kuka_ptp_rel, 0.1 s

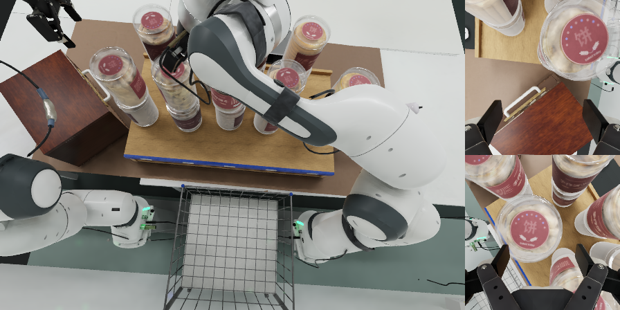R joints 25 7 29 -74 1 104 -4, 393 139 466, 15 37 -91, 86 -51 -7, 88. L joints -1 -13 3 -85 -8 69 86, 431 423 473, -5 -15 -99, -99 -11 6, 88. Camera 2 -1 970, 27 -2 -96, 8 -100 4

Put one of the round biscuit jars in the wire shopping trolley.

R: PTP_REL {A1 1.11, A2 1.55, A3 0.52, A4 1.31, A5 -1.09, A6 0.61, A7 -0.13}
L: PTP_REL {A1 -0.28, A2 -0.63, A3 0.18, A4 -0.90, A5 -0.03, A6 0.26, A7 2.27}
